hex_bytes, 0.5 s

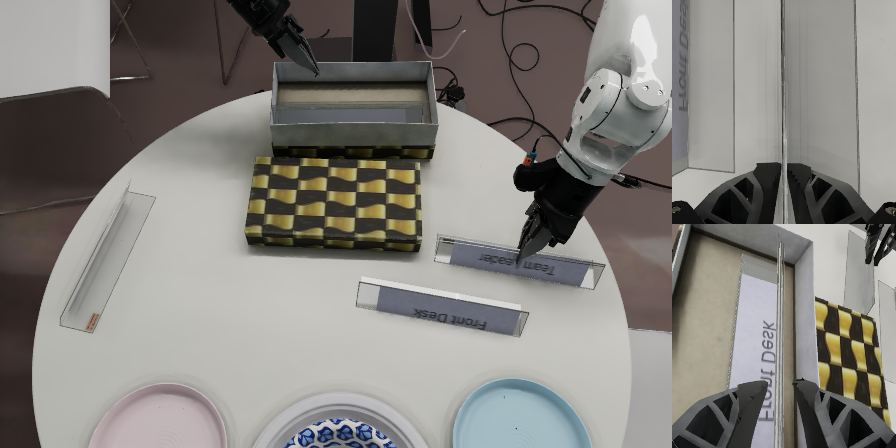R -36 636 651, 62 71 -33, 1 -43 -90, 13. L 282 761 381, -32 88 -37, 18 43 88, 2. Camera 803, 0 87 50, 100 0 0

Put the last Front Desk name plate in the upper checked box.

800800800800800800D1D8088137B9800800800C50
